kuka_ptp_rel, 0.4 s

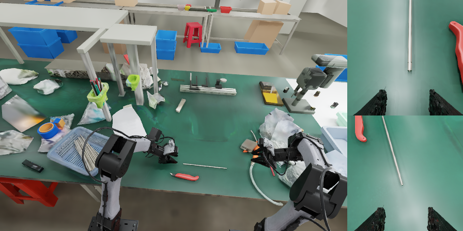R joints -26 102 82 -80 -48 -102, 320 -323 177, 23 72 -66, 95 -31 -1, 40. L joints -18 116 65 -16 51 61, 347 60 47, -1 -82 -58, -100 0 1, 40. Camera -117 62 877, 70 3 -72, 8 -100 3

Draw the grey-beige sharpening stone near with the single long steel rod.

R: PTP_REL {A1 -0.03, A2 -0.35, A3 -0.09, A4 -0.15, A5 -0.24, A6 0.23}
R: GRIP(40.3)
L: PTP_REL {A1 -6.17, A2 3.64, A3 -0.61, A4 10.17, A5 -2.16, A6 -6.92}
